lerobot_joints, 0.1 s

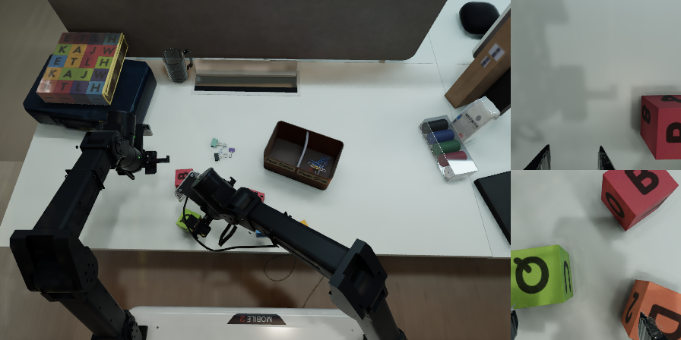R joints 54 123 102 -36 -2 -5, 317 143 95, 26 47 -84, 86 -51 -2, 75. L joints 1 107 89 -55 0 -1, 423 316 106, 26 1 -97, 6 -100 0, 28. Camera 55 -1 895, 42 2 -91, 3 -100 0
{"right_j1.pos": 54.0, "right_j2.pos": 123.0, "right_j3.pos": 101.9, "right_j4.pos": -35.5, "right_j5.pos": -2.4, "right_j6.pos": -5.1, "right_grip.pos": 85, "left_j1.pos": 1.5, "left_j2.pos": 106.9, "left_j3.pos": 89.3, "left_j4.pos": -54.5, "left_j5.pos": -0.5, "left_j6.pos": -1.4, "left_grip.pos": 31}

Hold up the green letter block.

{"right_j1.pos": 55.6, "right_j2.pos": 122.1, "right_j3.pos": 98.0, "right_j4.pos": -29.9, "right_j5.pos": -4.3, "right_j6.pos": -7.3, "right_grip.pos": 86, "left_j1.pos": 1.5, "left_j2.pos": 106.9, "left_j3.pos": 89.3, "left_j4.pos": -54.5, "left_j5.pos": -0.5, "left_j6.pos": -1.4, "left_grip.pos": 32}
